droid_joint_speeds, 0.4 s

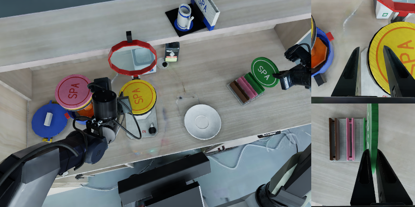R joints -46 104 -55 3 39 -45, 339 -531 149, 60 12 -79, 19 -98 0, 6. L joints -44 115 -67 -26 26 -14, 430 37 185, 77 -26 -58, -23 -97 13, 29. Camera 140 0 792, 34 -12 -93, -32 -95 0

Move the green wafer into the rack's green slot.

[0.00, 0.06, 0.08, -0.14, 0.00, 0.00, 0.98, 0.00, 0.00, 0.00, 0.00, 0.00, 0.00, 0.73]
